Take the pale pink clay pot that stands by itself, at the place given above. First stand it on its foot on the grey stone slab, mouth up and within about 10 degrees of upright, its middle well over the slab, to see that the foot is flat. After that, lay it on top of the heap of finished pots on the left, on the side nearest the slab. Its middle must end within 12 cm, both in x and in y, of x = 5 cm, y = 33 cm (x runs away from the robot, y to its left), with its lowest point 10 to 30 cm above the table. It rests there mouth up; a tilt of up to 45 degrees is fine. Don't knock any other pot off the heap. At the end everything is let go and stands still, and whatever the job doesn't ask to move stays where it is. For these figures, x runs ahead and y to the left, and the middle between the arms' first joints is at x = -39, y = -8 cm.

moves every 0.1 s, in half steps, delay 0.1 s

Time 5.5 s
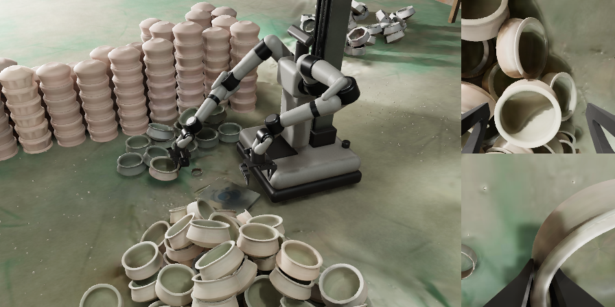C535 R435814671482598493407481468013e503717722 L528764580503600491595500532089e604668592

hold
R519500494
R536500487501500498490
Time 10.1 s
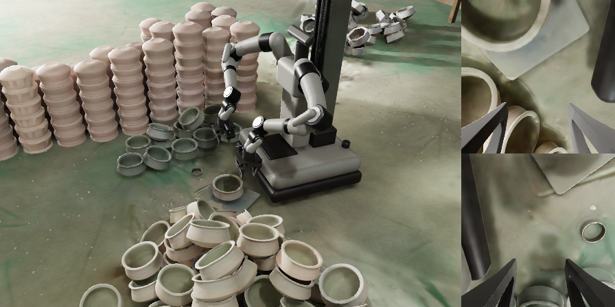C535 R491783692501600499406500467044e509690760 L519794628497600497594504534053e578700589

R455468580 L475566597e434586536
R468476556 L477554579
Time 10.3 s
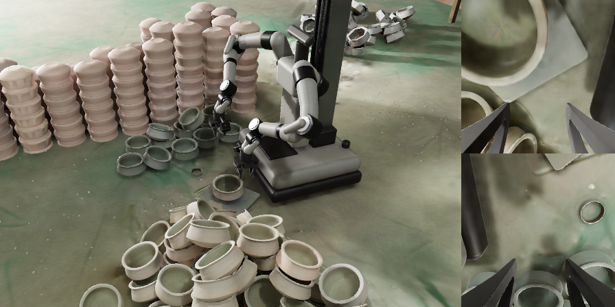C535 R486780700500600500405500468044e513684765 L516801638496600498594504533051e571708592

R486488527 L489528543
R493496514 L497508522
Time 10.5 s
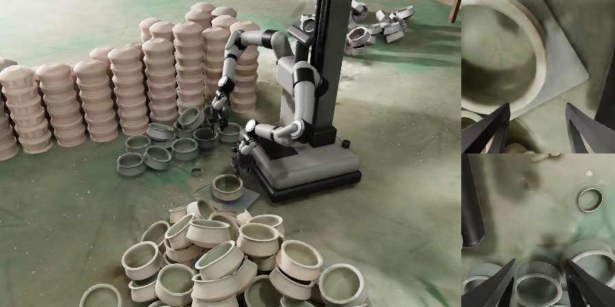C535 R485779703500600500405500468044e515682767 L515804643497600499595503532051e568713595

R495498507
R496498505
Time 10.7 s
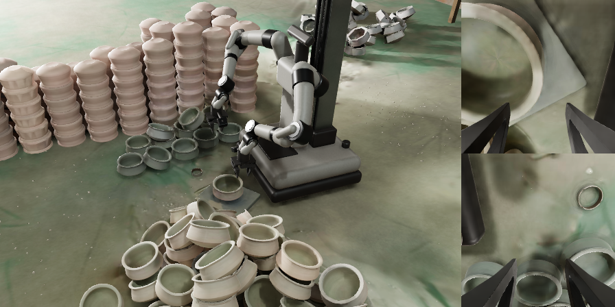C535 R485779703500600499405500468044e515682768 L515805643497600499595503532051e567714595

R496498505
R496498505
R497498503
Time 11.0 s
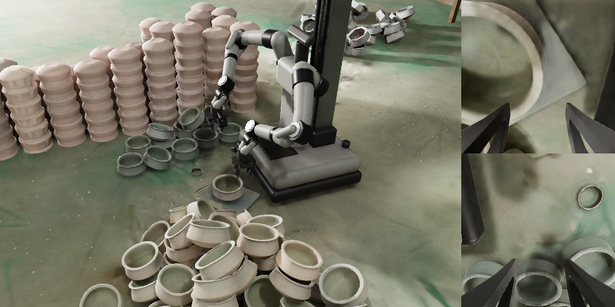C535 R485779703500600500405500468044e515682768 L515805643497600498594503533051e567714595

hold
hold
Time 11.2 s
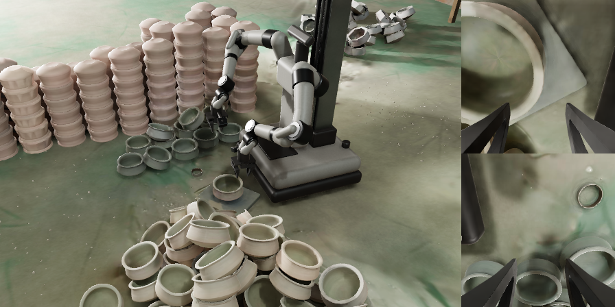C535 R485778703500600500405500468044e515682768 L515804643497600498594504533051e567714595

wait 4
L496512511502500501500
L492522523
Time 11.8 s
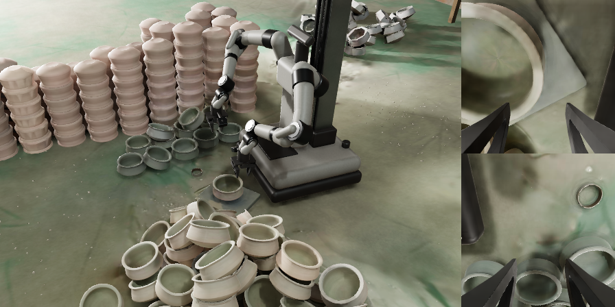C535 R485778703499600500405499468044e515682768 L514805644496600498595504532051e566715596

L491540525
L492548516504500501500
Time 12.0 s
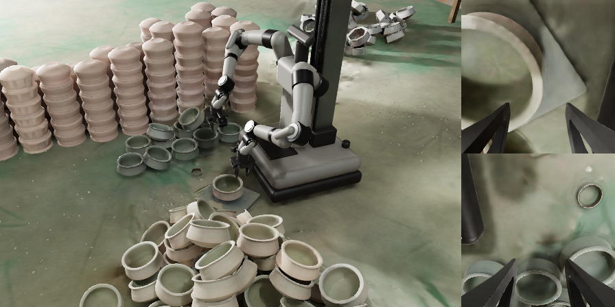C535 R485778703499600500405499468044e515682768 L514808646496600499595504532051e566718597

L495552507504500501495
L494550504502500501495
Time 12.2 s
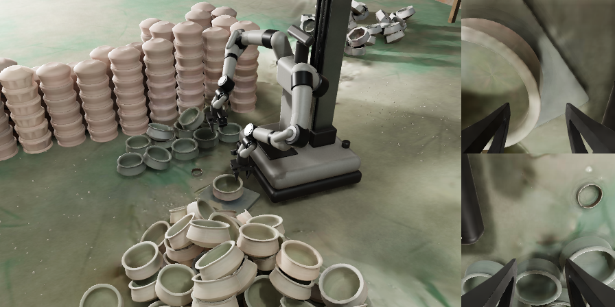C535 R485778703499600500405499468044e515682768 L514814647497600499595503532049e565721599

L492540504502500501495
L491532507
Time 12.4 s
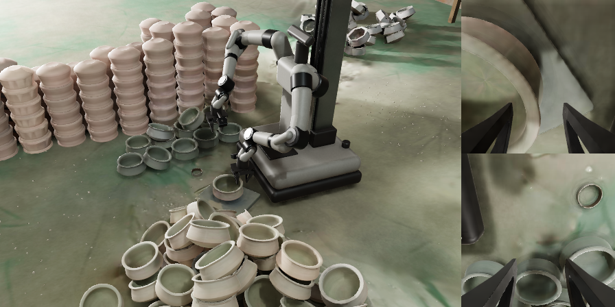C535 R485778703499600500405499468044e515682768 L515818647497600499595503532045e565723600

L492520504
L493512502
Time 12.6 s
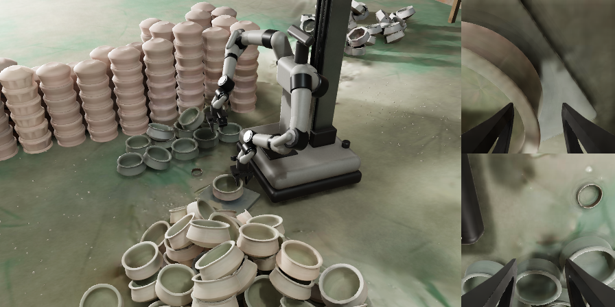C535 R485778703499600500405499468044e515682768 L514821647497600499595503532044e565725601

L493504502501500503485
L491500501501500503485
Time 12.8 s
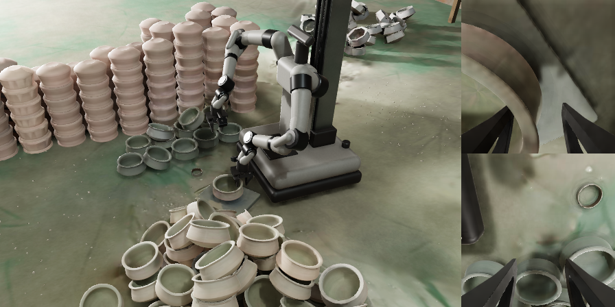C535 R485778703499600500405499468044e515682768 L514821647497600499595503532036e565725601

L493500502502500501465
L493500502502500501473
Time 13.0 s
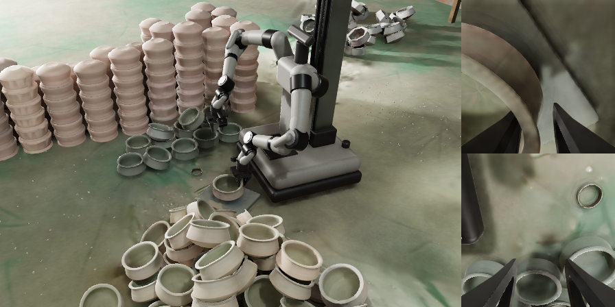C535 R485778703499600500405499468044e515682768 L514821647496600499595504532014e565725601

L496500505502500501487
L494498504502500501488
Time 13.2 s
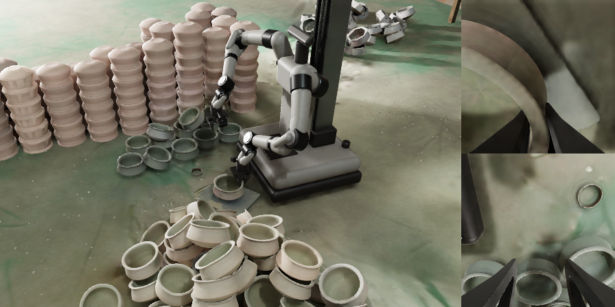C535 R485778703499600500405499468044e515682768 L514822647497600499595504532013e565725601

L496498505502500501488
L496498505502500501488
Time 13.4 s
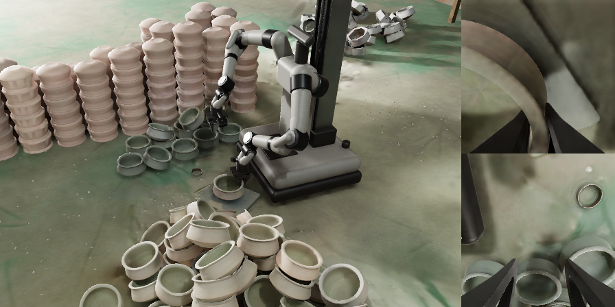C535 R485778703499600500405499468044e515682768 L514821647497600499595503533013e565725601

L497488503
L497478503
L499454497
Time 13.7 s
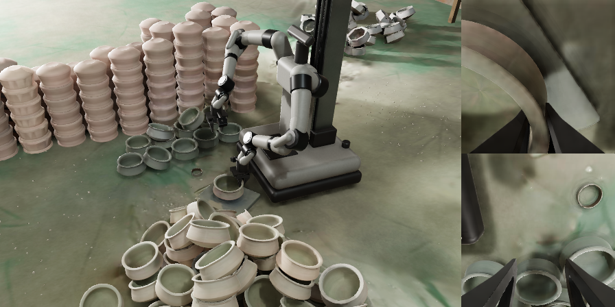C535 R485778703499600500405499468044e515682768 L514819649496600502595503532013e565724600

L498432487
L508428460
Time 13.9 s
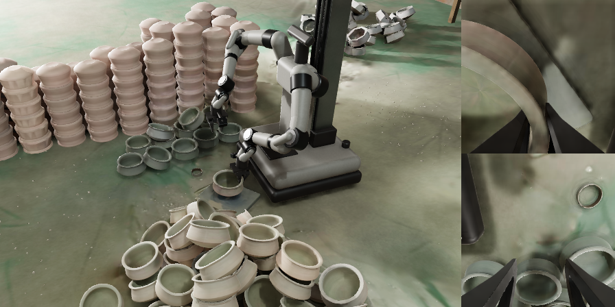C535 R485778703499600500405499468044e515682768 L513814649496600502595503532013e566722599

L515432450
L515460458
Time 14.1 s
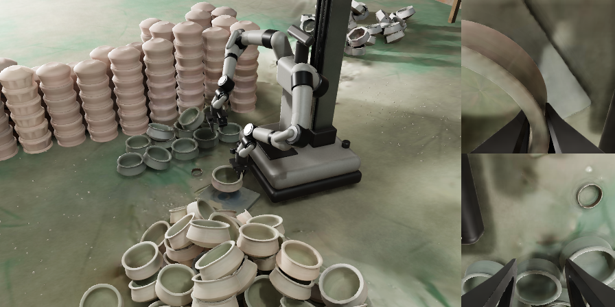C535 R485778703499600500405499468044e515682768 L513807646495600502595504532013e567717596

L509486475
L509500493
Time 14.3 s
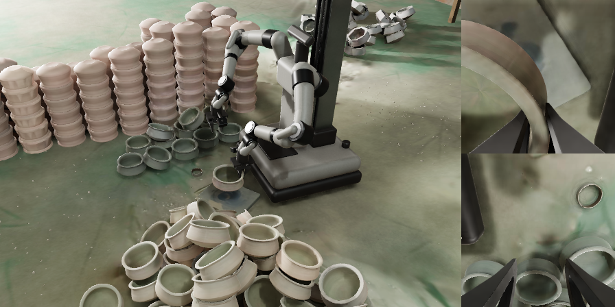C535 R485778703499600500405499468044e515682768 L513805643495600501595505532013e568714595

L508500494
L506498494
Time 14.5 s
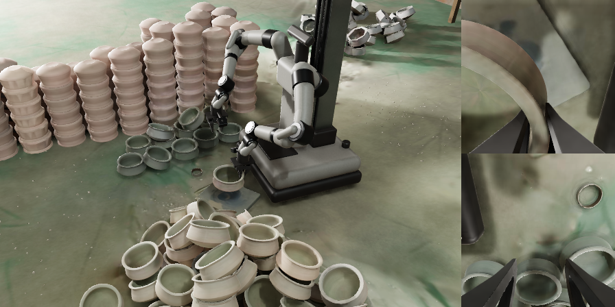C535 R485778703499600500405499468044e515682768 L514806643496600500595504532013e568714595

L501498496
L499498496
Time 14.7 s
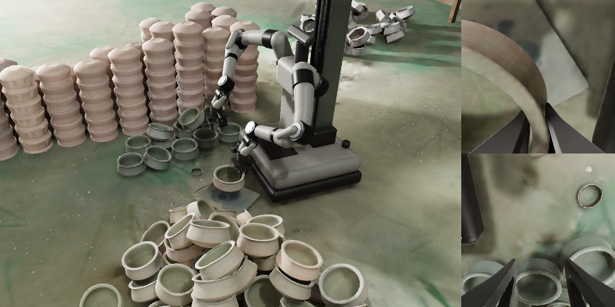C535 R485778703499600500405499468044e515682768 L514805643496600500595504532013e568714595

hold
hold
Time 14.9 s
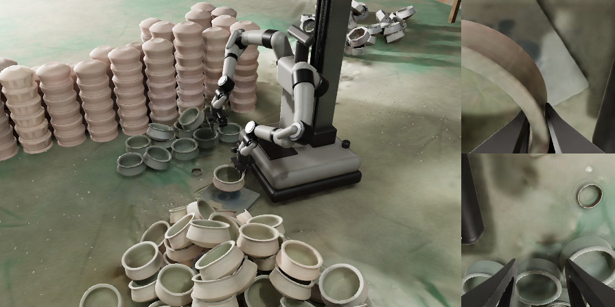C535 R485778703499600500405499468044e515682768 L514805642496600500594504533013e568713594

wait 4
L508484482496500499490
L515468463491500497490
L522442431485500495490
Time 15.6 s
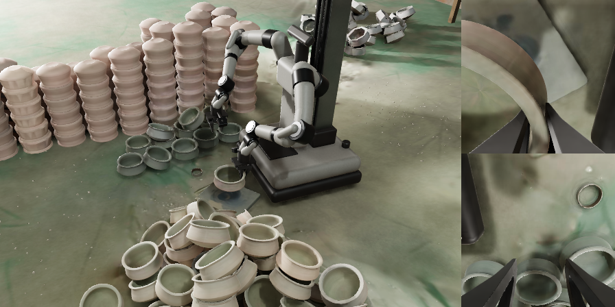C535 R485778703499600500405499468044e515682768 L518801638499600496595502532013e569708593

L526424414481500493490
L527412399479500495490
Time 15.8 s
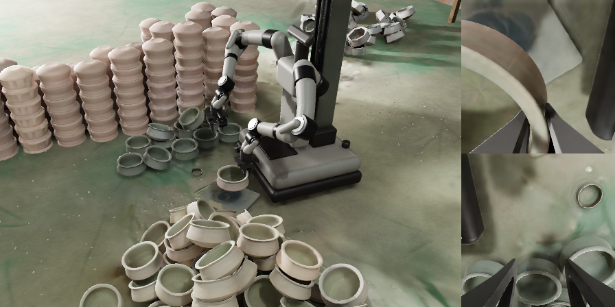C535 R485778703499600500405499468044e515682768 L521796632502600492595501531013e572701591

L526410395476500496490
L524412394478500497490
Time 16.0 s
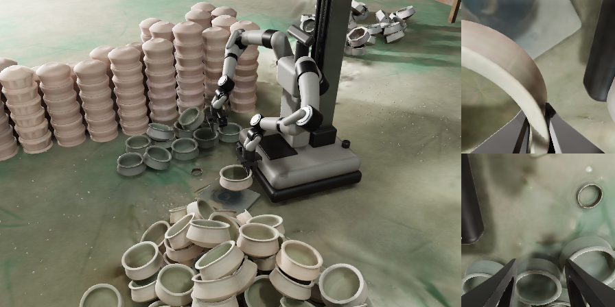C535 R485778703499600500405499468044e515682768 L524787621505598483595501532013e576691590

L527418397480500495490
L528426389482500498490
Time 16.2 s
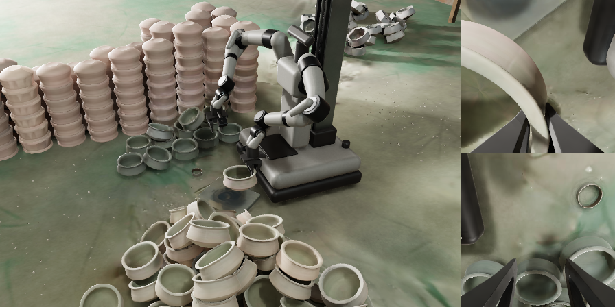C535 R485778703499600500405499468044e515682768 L528780611508597477595500532013e582681590

L530430385484502498490
L536446379486500497490
